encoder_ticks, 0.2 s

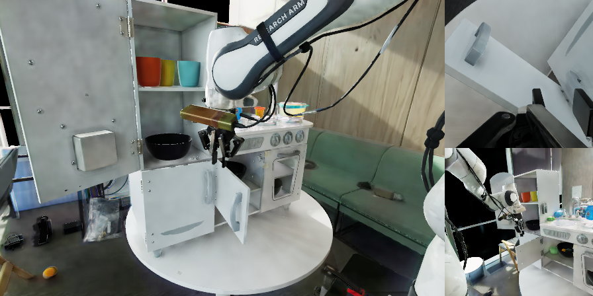R joints -14 -10 25 -132 -5 131 83, 515 78 404, 13 -11 -99, 94 34 9, 30. Camera 55 485 629, 71 -64 -29, -67 -75 3
1883,1939,2334,546,1989,3535,2996,30

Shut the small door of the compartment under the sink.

1882,2019,2356,571,1915,3526,3066,30
